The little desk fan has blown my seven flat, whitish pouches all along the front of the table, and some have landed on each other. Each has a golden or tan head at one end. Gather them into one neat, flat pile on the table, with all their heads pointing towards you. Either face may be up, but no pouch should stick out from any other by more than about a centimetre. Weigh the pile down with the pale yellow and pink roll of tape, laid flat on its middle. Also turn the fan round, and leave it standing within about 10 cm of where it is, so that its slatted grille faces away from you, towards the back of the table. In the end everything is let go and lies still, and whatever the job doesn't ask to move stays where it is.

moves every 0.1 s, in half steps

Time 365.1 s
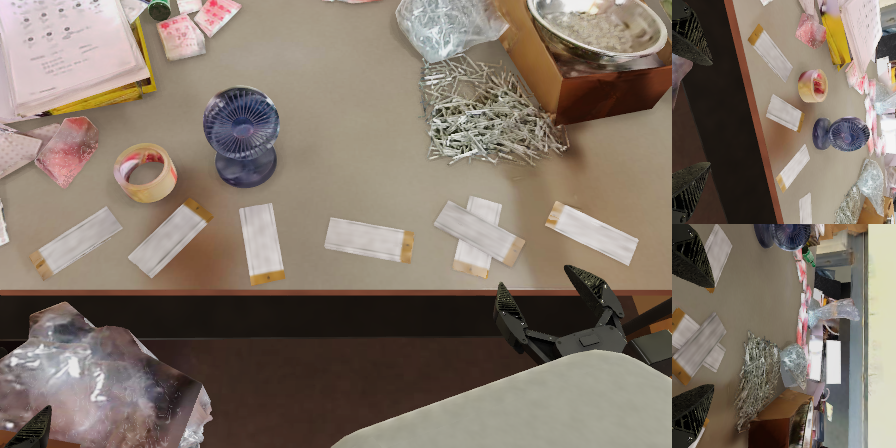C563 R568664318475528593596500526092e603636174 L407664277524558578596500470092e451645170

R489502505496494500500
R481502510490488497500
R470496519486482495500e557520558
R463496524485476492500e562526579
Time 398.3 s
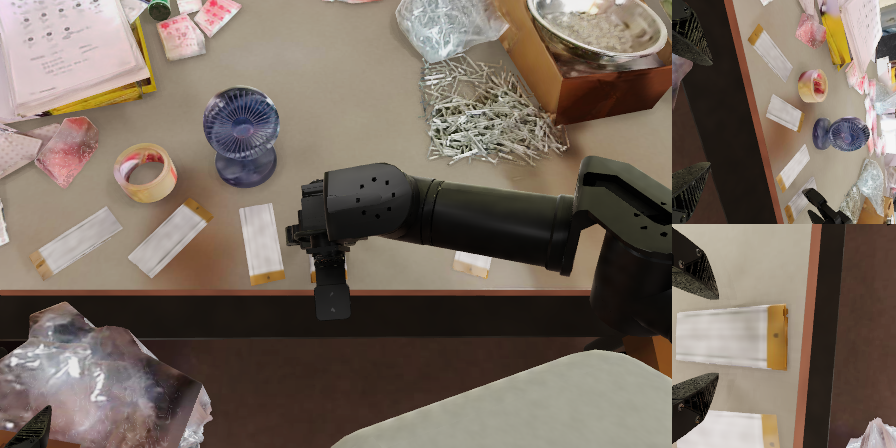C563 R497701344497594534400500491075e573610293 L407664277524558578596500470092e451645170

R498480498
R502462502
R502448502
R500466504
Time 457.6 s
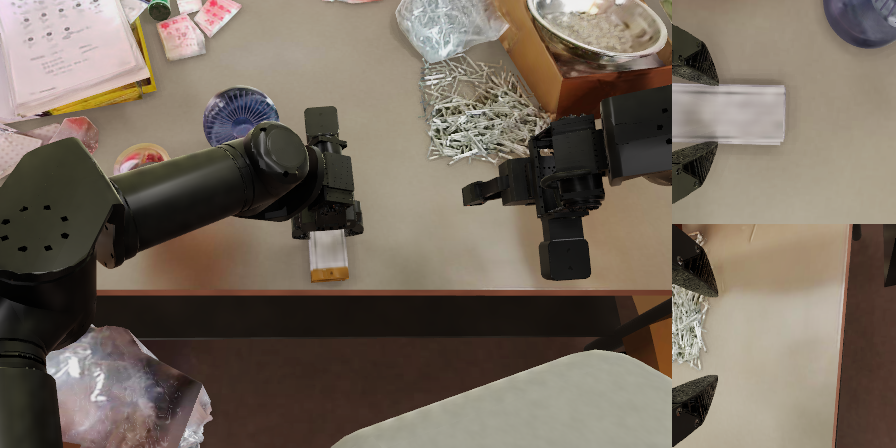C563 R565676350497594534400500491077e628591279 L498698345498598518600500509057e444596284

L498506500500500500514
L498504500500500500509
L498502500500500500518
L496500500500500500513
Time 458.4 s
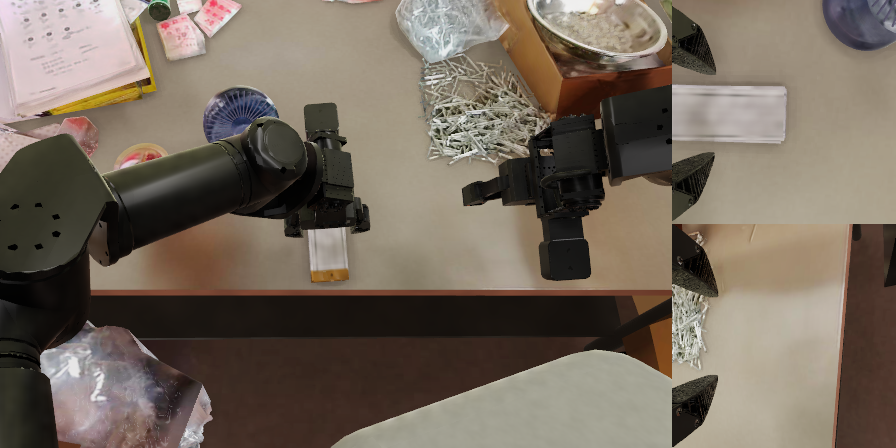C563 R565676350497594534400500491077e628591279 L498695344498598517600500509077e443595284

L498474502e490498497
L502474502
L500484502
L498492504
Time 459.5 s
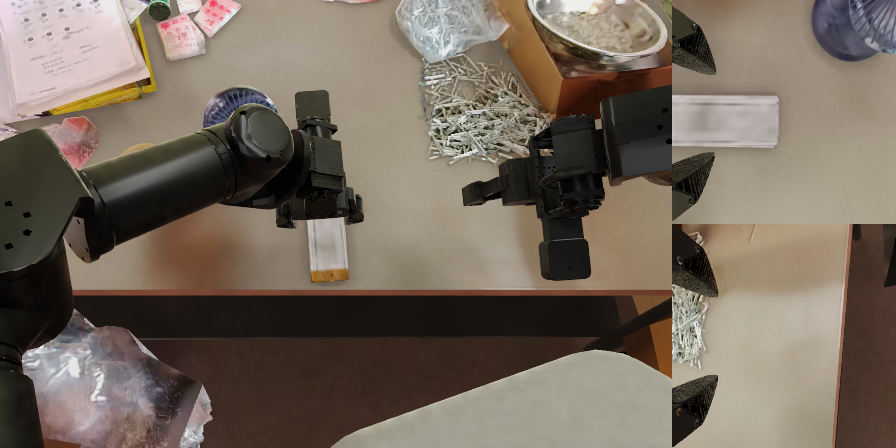C563 R565676350497594534400500491077e628591279 L491691348499598520600499508077e439592282

L210464590522484504500e384438450
L294472552514484505500e421460462
L374482516506490505500e454478473
L454494501e481490488
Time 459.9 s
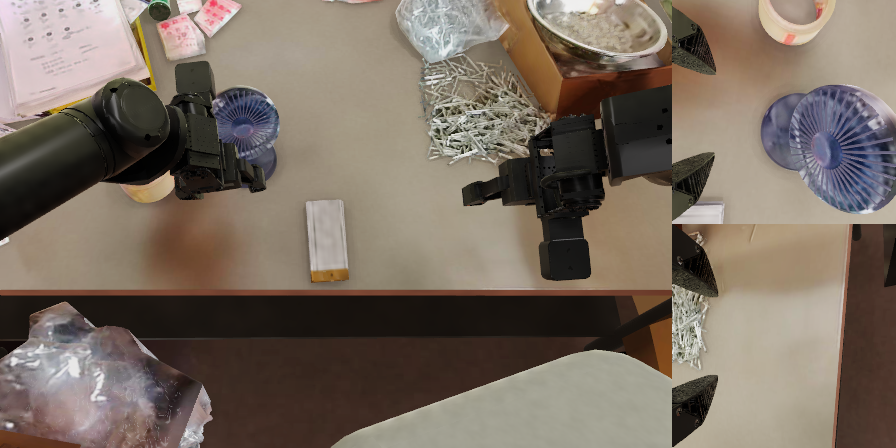C563 R565676350497594534400500491077e628591279 L454686358496596529599500516077e424585276

L463498504
hold
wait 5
L447504525510492501500e483506488
L322506571534476505500e449518463
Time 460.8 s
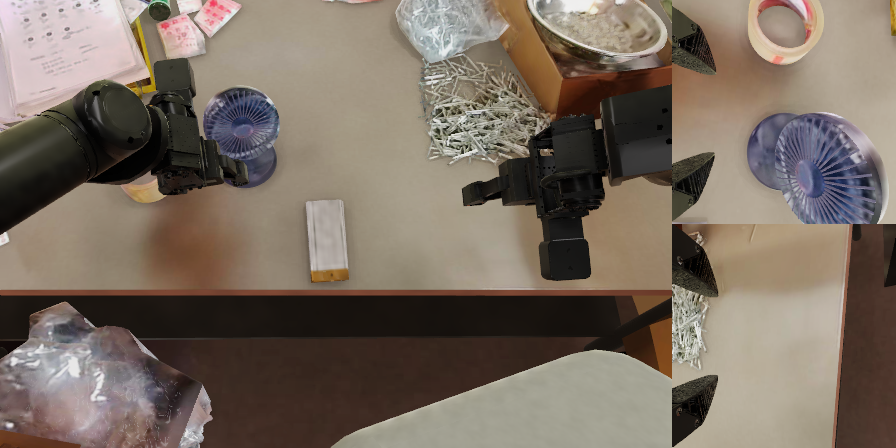C563 R565676350497594534400500491077e628591279 L444686364493593536598499520077e421585274

L212500584549464513500e424526438
L300500534527476509500e450518457
L379500504514488505500e471512473
L449494511510496503500e487506487
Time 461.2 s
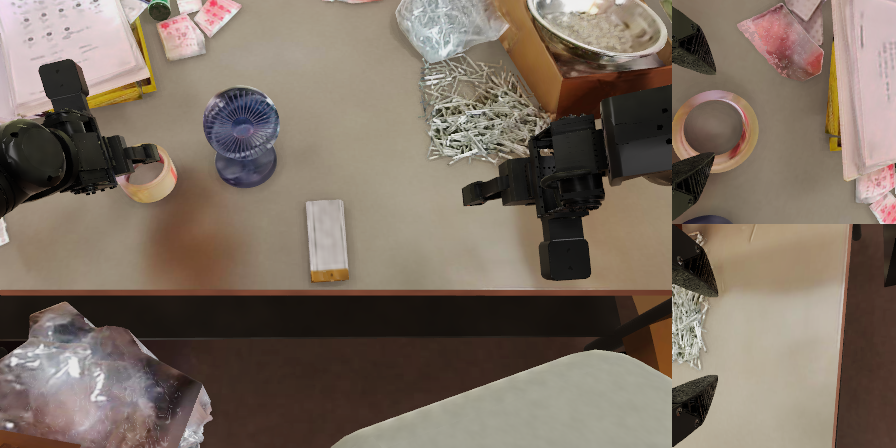C563 R565676350497594534400500491077e628591279 L408685372482583552594500533077e412588266

L464498500504494502500
hold
L504498502
hold
hold
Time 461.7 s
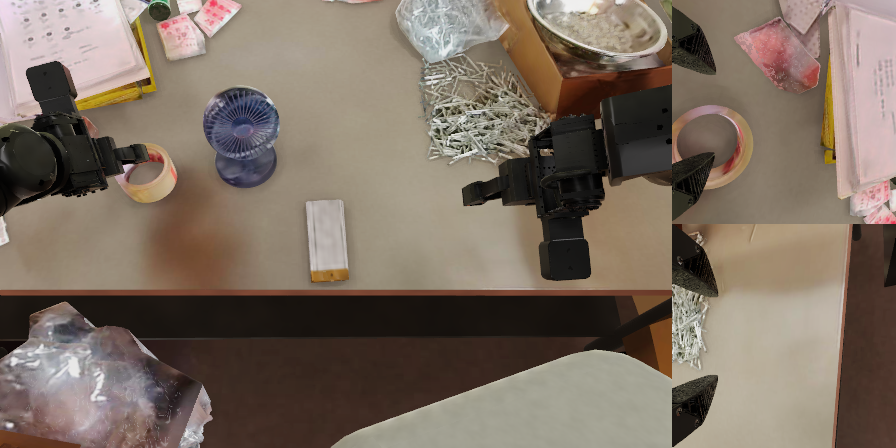C563 R565676350497594534400500491077e628591279 L406685372481583553594500534077e412589265

hold
hold
hold
L495510506500500500474
L491518511500500500474
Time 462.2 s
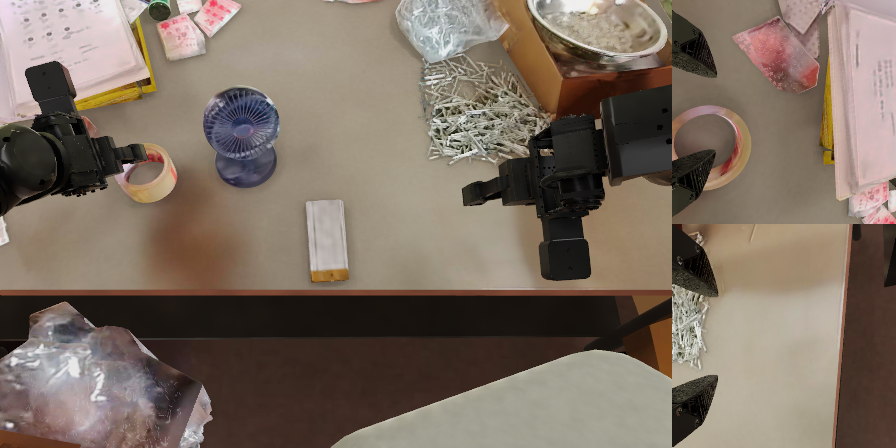C563 R565676350497594534400500491077e628591279 L405686373481583553594500534065e412590266

L493518509500500500480
L495522506498500500483
L495528506498500502489
L497530508500500502493
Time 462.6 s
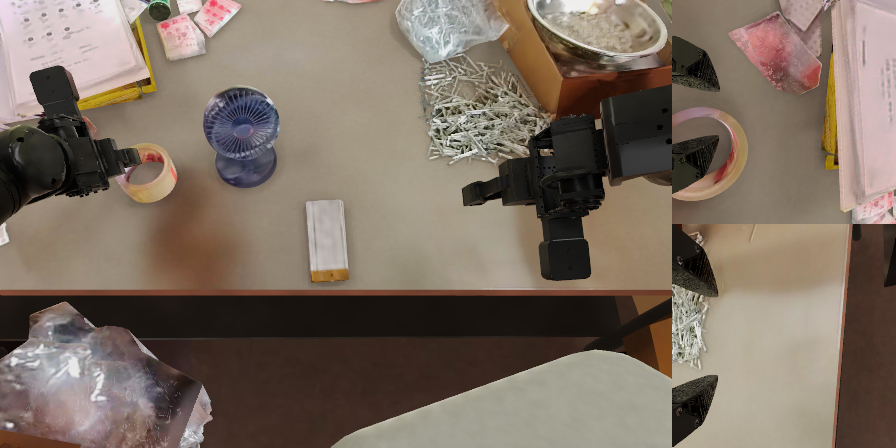C563 R565676350497594534400500491077e628591279 L404691375481583553594500535043e415592269

L500522504
L498522502
L499524506
L500524504
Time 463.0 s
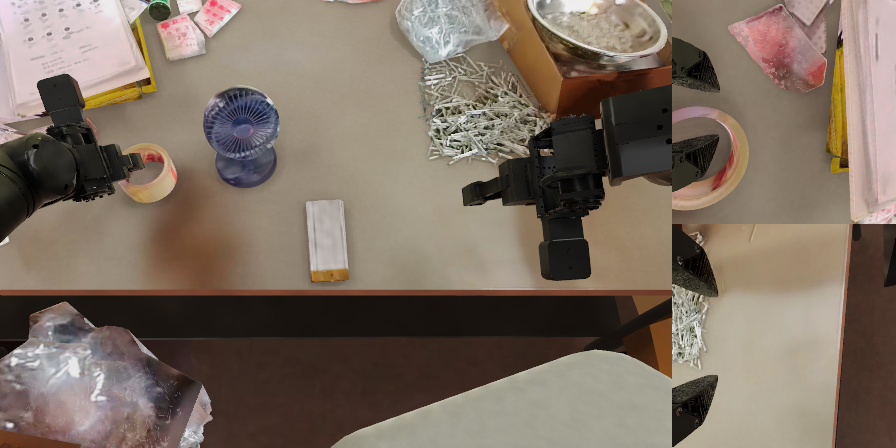C563 R565676350497594534400500491077e628591279 L404695376481583553594500535042e418595270

L500522504
L498520504
L500512502500500500480
L500504500500500500480
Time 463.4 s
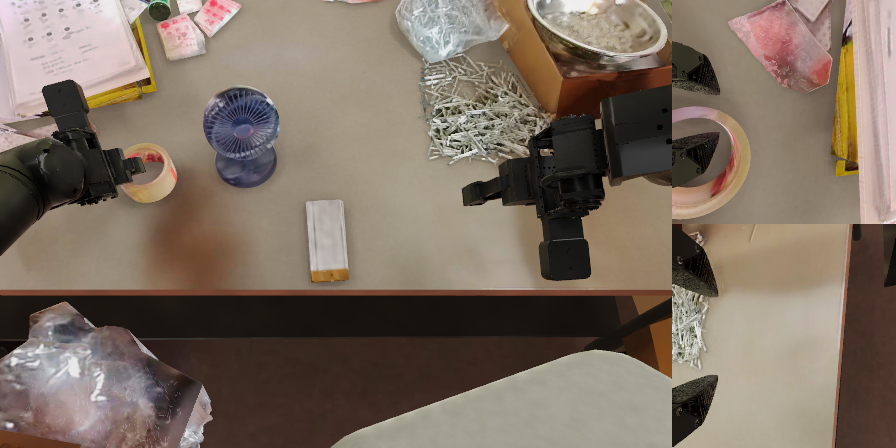C563 R565676350497594534400500491077e628591279 L403698376480583553594500535032e420598271

L502500500500500500469
L502500500500502500479
L500500500500502500482
L500498500498500500487
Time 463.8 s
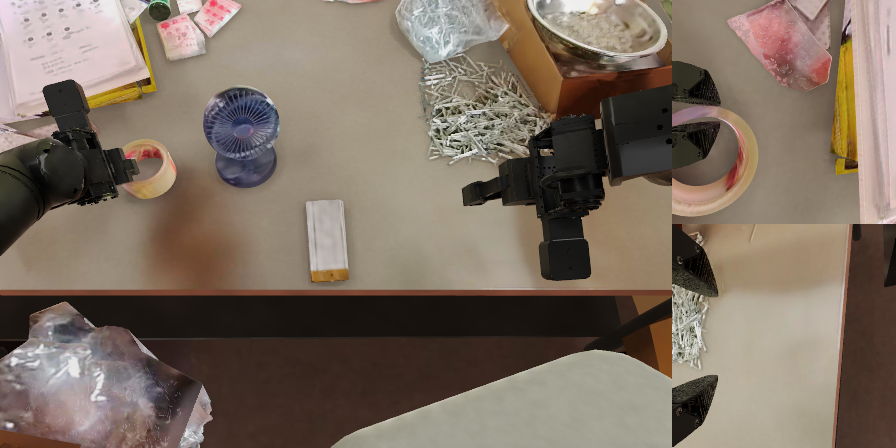C563 R565676350497594534400500491077e628591279 L404698376481583553594500534014e420597271

L500492500498500500487
L500484502500500500487
L500474502
L498470502
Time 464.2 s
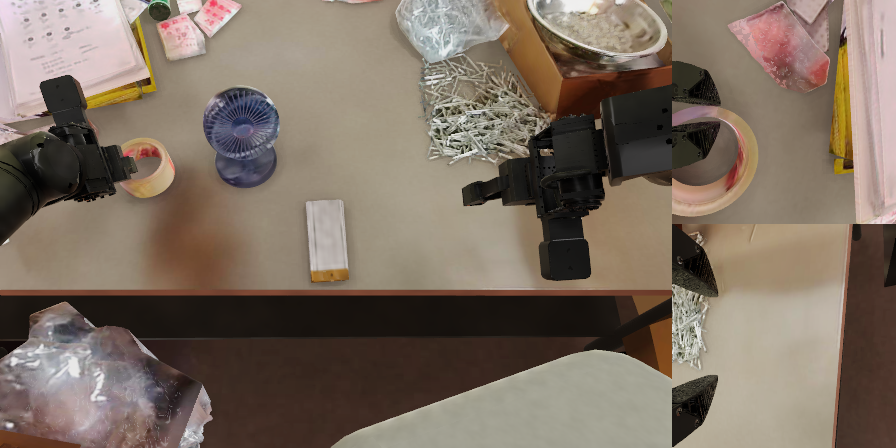C563 R565676350497594534400500491077e628591279 L404695376481583552594501534014e419595271

L500468504
L502466504
L500466502
L500468504
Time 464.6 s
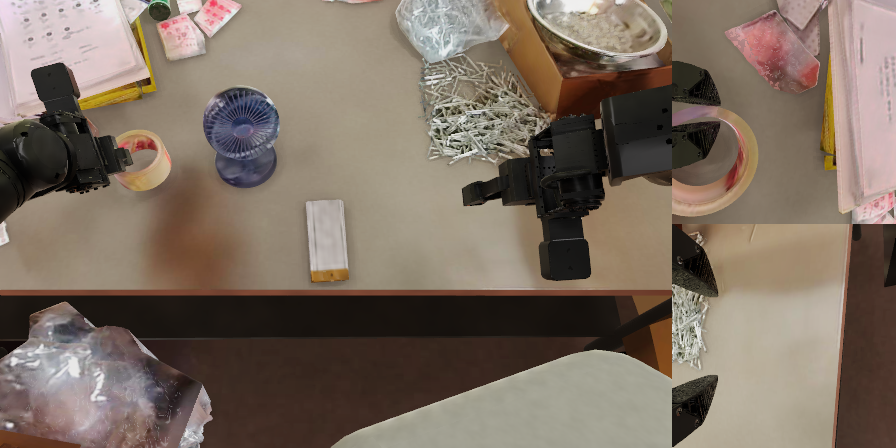C563 R565676350497594534400500491077e628591279 L404690376481583552594500534014e417592270

L500480504
L500490504
L500496500
L500496500
